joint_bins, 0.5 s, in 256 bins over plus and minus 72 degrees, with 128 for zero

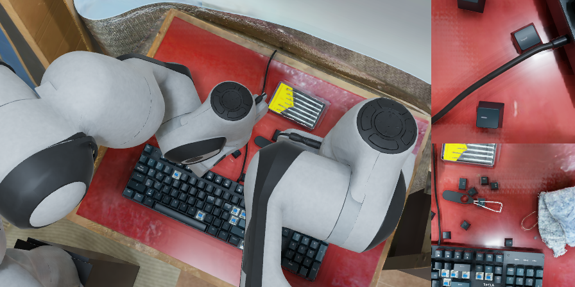R joints 0 -38 0 -158 1 121 45, 332 -232 303, -1 2 -100, -3 -100 -2, 78. L joints -15 23 -17 -140 21 162 112, 388 -45 49, 0 0 -100, -89 45 0, 25. Camera 117 -108 1166, 23 8 -97, 31 -95 0

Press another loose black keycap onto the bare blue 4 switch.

128 128 128 128 128 128 128 255 126 131 130 129 129 130 127 89
